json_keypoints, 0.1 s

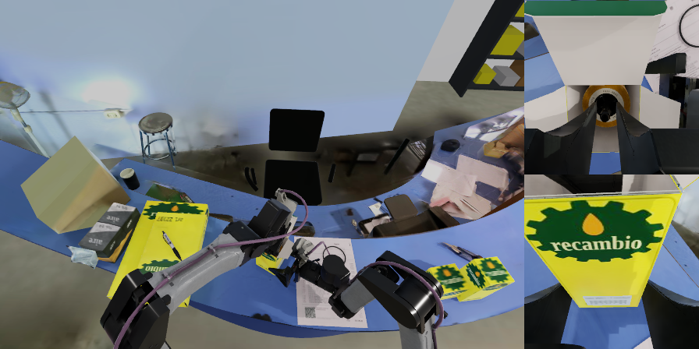R 314 27 45, 49 87 -9, 87 -49 -1, 74. L 330 44 137, 57 -32 -75, -49 -87 0, 22. Camera -63 73 885, 66 2 -75, 4 -100 1
{"right": {"points": [255.6, -77.1, 56.4, 273.1, 50.0, 45.4, 354.9, 4.1, 44.5]}, "left": {"points": [260.9, 83.1, 227.2, 319.3, 25.9, 136.9, 339.9, 62.5, 136.8]}}

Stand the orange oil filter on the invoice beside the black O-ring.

{"right": {"points": [255.6, -77.2, 56.2, 290.4, 40.3, 45.0, 337.5, 13.9, 44.4]}, "left": {"points": [260.4, 83.2, 227.2, 323.6, 36.1, 136.1, 333.4, 53.5, 136.1]}}
